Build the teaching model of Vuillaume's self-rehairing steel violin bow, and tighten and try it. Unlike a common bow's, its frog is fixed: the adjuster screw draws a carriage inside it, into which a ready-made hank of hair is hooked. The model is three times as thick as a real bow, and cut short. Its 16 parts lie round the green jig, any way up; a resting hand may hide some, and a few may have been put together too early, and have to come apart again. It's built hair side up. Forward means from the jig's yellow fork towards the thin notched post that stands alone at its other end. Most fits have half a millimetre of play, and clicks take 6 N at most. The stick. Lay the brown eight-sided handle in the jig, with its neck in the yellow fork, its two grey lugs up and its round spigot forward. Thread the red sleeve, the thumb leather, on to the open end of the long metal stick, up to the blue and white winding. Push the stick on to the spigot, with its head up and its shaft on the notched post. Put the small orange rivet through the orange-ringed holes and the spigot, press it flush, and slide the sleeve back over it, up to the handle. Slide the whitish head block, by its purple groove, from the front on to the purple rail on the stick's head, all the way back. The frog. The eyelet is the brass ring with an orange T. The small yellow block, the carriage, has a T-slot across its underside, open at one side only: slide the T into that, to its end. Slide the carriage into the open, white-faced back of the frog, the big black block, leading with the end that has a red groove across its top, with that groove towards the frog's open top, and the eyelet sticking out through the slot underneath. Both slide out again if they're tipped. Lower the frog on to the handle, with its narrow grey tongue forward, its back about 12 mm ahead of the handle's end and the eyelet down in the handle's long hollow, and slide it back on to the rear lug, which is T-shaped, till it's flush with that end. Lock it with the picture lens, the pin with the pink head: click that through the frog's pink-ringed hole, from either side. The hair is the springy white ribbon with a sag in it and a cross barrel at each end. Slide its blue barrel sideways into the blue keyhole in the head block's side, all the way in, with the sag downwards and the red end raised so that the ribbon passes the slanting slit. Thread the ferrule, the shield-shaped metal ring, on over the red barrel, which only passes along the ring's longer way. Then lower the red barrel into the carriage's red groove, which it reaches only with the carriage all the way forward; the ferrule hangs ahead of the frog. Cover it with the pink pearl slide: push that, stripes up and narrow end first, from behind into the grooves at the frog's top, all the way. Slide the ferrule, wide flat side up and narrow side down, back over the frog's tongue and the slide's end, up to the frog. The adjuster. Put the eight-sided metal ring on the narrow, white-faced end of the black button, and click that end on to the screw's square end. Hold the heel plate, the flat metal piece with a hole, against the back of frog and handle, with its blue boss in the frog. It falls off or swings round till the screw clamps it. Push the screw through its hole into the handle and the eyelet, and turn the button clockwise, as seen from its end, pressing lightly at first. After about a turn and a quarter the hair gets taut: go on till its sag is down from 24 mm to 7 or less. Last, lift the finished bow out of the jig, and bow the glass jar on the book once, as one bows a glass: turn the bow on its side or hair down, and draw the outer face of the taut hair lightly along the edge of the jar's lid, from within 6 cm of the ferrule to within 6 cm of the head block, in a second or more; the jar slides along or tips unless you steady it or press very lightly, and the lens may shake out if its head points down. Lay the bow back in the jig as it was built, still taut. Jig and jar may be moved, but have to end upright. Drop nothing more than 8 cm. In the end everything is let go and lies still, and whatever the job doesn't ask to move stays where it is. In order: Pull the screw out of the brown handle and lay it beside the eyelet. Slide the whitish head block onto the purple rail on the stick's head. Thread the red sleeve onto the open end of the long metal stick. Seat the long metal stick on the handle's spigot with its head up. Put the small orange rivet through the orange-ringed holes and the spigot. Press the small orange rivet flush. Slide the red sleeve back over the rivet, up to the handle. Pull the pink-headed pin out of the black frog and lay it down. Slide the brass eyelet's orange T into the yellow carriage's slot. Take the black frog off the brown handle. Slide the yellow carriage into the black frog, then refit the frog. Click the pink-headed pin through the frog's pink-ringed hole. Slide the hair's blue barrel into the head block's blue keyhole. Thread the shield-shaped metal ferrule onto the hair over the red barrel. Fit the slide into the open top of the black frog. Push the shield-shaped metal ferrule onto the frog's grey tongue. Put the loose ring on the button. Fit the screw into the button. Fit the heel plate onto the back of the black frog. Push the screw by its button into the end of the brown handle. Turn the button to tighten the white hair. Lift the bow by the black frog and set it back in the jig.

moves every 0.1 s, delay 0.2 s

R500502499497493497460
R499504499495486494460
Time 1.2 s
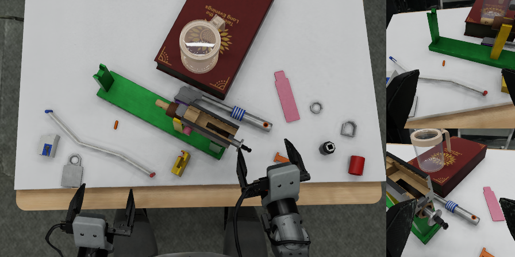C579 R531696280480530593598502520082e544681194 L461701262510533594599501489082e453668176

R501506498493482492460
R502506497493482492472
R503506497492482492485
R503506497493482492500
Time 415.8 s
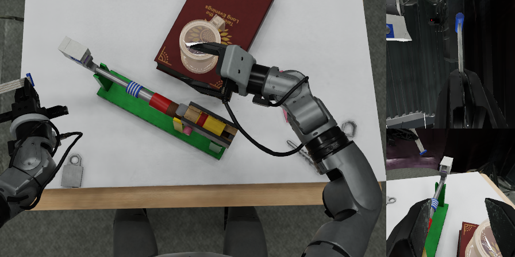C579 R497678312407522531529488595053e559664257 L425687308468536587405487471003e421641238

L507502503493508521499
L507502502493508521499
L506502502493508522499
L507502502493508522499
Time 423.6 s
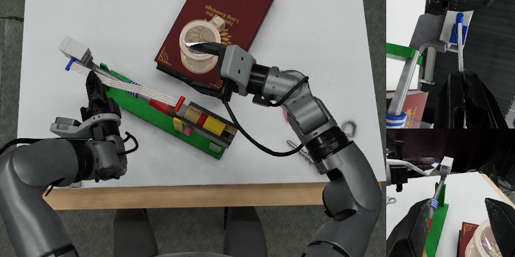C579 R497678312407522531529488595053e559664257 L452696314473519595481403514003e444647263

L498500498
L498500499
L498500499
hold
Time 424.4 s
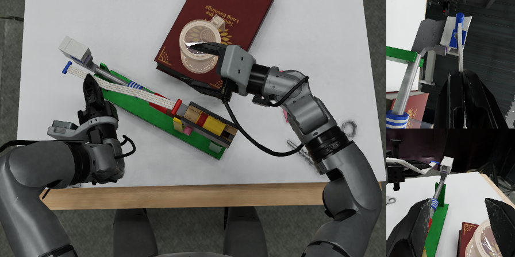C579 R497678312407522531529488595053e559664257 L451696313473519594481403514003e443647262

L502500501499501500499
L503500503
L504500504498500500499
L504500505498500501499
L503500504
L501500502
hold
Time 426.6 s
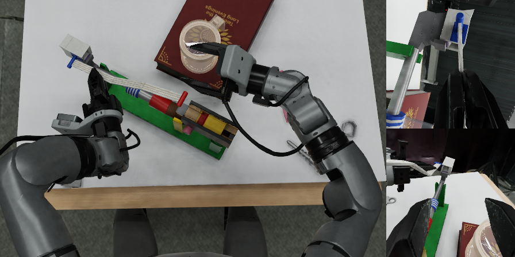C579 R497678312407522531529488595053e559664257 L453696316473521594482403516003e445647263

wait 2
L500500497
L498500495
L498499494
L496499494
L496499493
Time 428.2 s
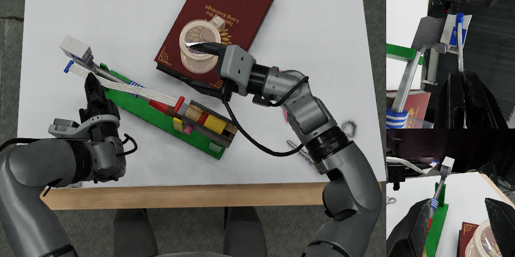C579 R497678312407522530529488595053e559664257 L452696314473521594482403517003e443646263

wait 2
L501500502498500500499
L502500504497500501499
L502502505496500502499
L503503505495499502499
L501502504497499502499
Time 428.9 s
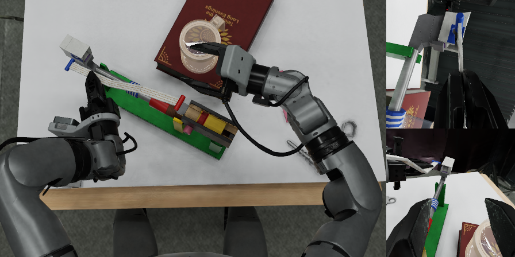C579 R497678312407522530529488595053e559664257 L453696315475523594483403519003e444645263

L500501502
hold
hold
hold
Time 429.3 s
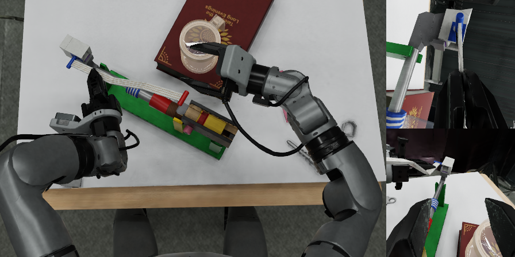C579 R497678312407522530529488595053e559664257 L453696316474524593484403521003e445645263

hold
L500501500
hold
hold
hold
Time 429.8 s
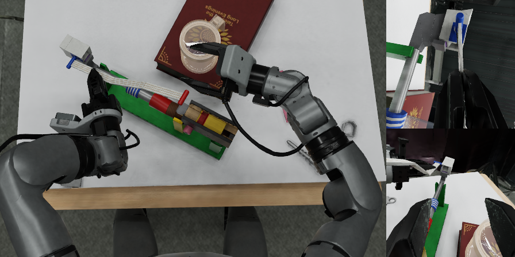C579 R497678312407522530529488595053e559664257 L453696316474524593484403521003e445645264

hold
L501501501
L502501503
L502502505
L502502505
L502501503
L502501501
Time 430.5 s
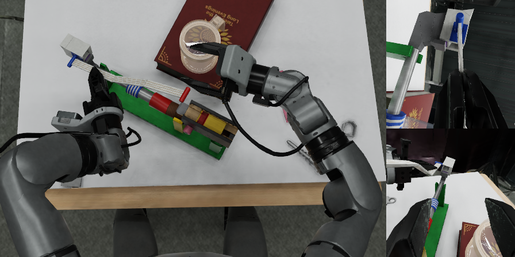C579 R497678312407522530529488595053e559664257 L454696317473525593484403521003e446645264

hold
hold
L501501501498500501499
L502501502496500503499
L503501505496500502499
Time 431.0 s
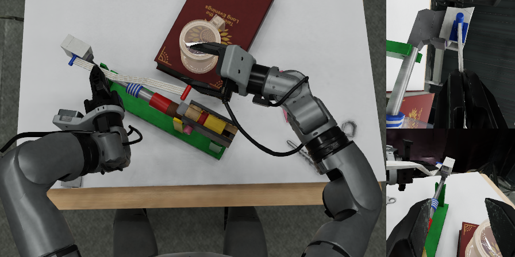C579 R497678312407522530529488595053e559664257 L454696317473525593485403521003e447645264

L504501507
L503501506
L503501506
L504502506
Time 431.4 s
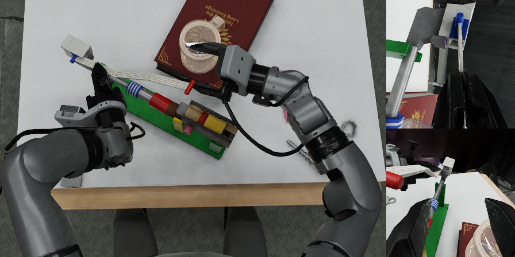C579 R497678312407522530529488595053e559664257 L455697319472527592487404524003e448645265

L503501505
L503502506
L504502506
L504502506
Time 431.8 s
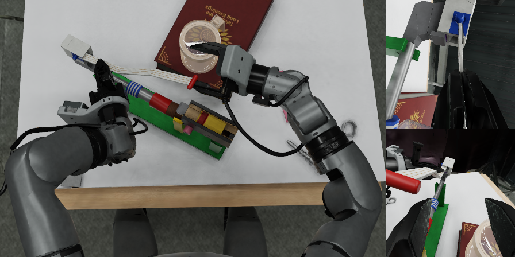C579 R497678312407522530529488595053e559664257 L456697321472527592486404524003e450645265

L502501503
hold
hold
hold
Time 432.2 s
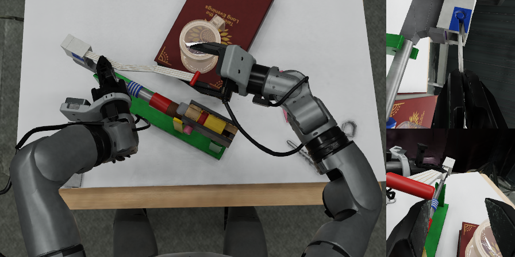C579 R497678312407522530529488595053e559664257 L457697322472527592487404525003e451646266

R515500497
R529501495
R537499493
R536497492
R538497493
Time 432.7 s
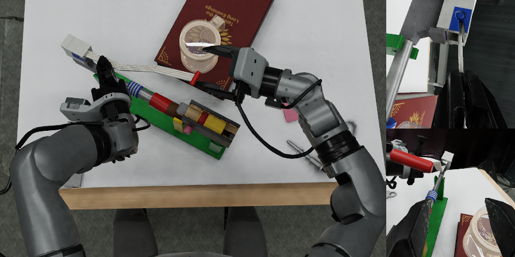C579 R504679311408523531529489595053e563663254 L457697322472527592487404525002e451646266

R538498494
R527501497504496496491
R515504498507493489491
R509510499509491484495 L501502500502501503499
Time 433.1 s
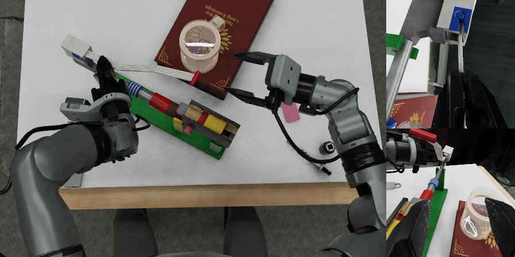C579 R517678308407523529526487596050e567662250 L457697322472527592487404525002e451646266

R509514497509491481500 L501503499504502507499
R512516497509491481500 L500504499505502509499
R514517496509490481500 L500505499505502510499
R517518495509490481500 L499505499505502510499
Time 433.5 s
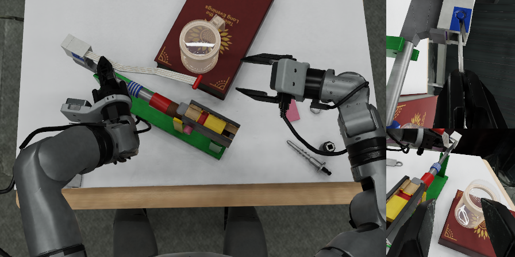C579 R520681307410538521511472595045e567659252 L457698322472522593493402521002e452648266

R518518495509491481500 L499504499505502510499
R520518494509491481500 L499504499504502510499
R521518494509491481500 L499505499504501511499
R523519493509490481500 L498503497507501506499
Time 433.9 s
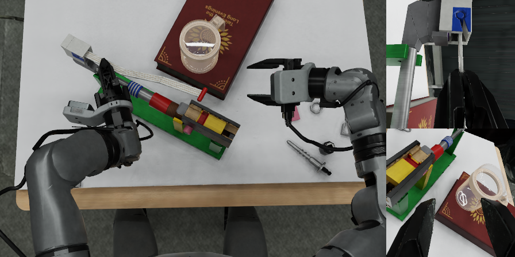C579 R525686305418555516492461592045e567658252 L457700322472513595505401515002e454653266

R524520492510490481500 L497501496510500500499
R526521492510490481500 L497499495511500496499
R527521492509491481500 L497499495511500495499
R529523491508491481500 L498499497507500497499
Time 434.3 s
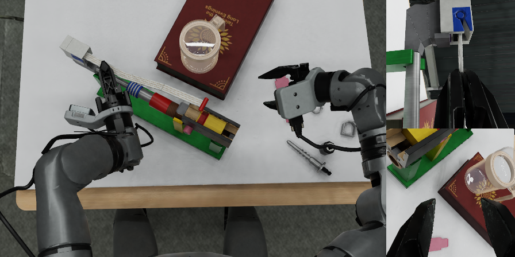C579 R531691303428568514474454585045e568656252 L456700321472504596508401506002e455657265

R530523490508491481500 L499499499503500499499
R531524489509491481500
R532524489509491481500
R531524489508490481500
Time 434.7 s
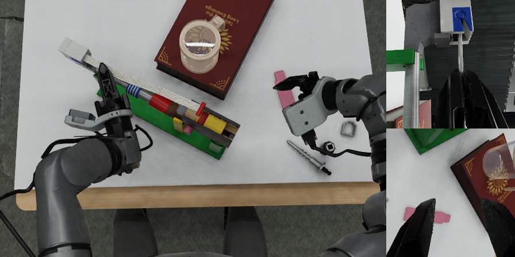C579 R540697301443581516454453575045e570655250 L456700320472498596504400499002e454660264

R531524489508490481500
R533524488508490481500
R533524488508490481500
R533523490509490481500
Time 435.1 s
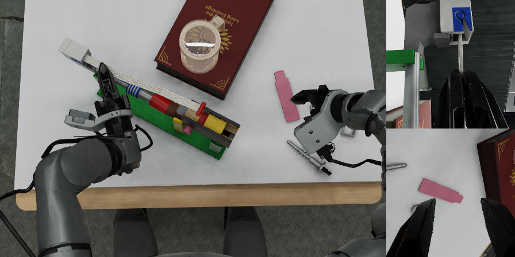C579 R552706297462590520433458562045e573654246 L456700320472498596504400499002e454660264

R533522491510490481500
R534522493510491481500
R534522494510491481500
R535522494510491481500
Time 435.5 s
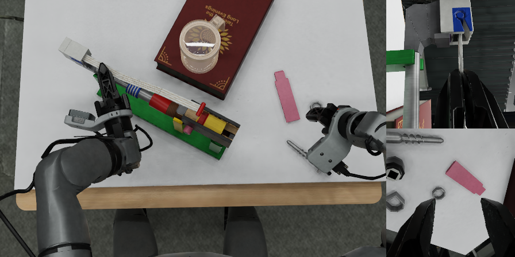C579 R562714293479594526418468548045e575654242 L456700320472497596504400499003e454660264

R536521493510491481500
R525514495506494486500
R523513495505494487500
R523514494505495488500
